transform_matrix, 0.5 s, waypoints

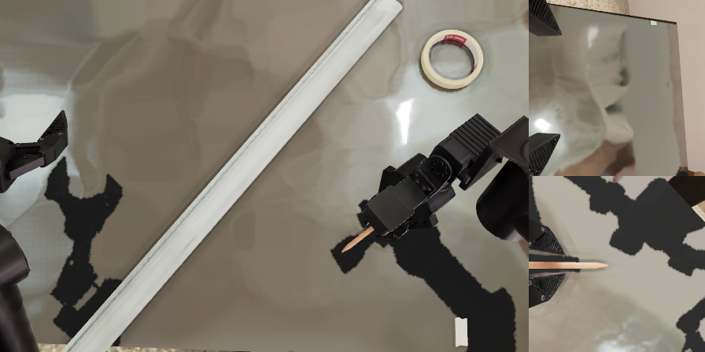R 337 -174 17, -22 27 -94, 79 62 0, 20. L 485 336 158, 79 -21 -58, -26 -96 0, 103. Camera 161 4 1039, 24 0 -97, 1 -100 0
right matrix: -0.579 0.786 -0.216 0.337 0.738 0.618 0.273 -0.174 0.348 -0.001 -0.938 0.017; gripper: 0.020
left matrix: 0.554 -0.264 0.789 0.485 -0.153 -0.965 -0.215 0.336 0.818 -0.002 -0.575 0.158; gripper: 0.103

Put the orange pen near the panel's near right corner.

right matrix: -0.580 0.786 -0.213 0.336 0.737 0.618 0.275 -0.173 0.348 0.002 -0.938 0.027; gripper: 0.000
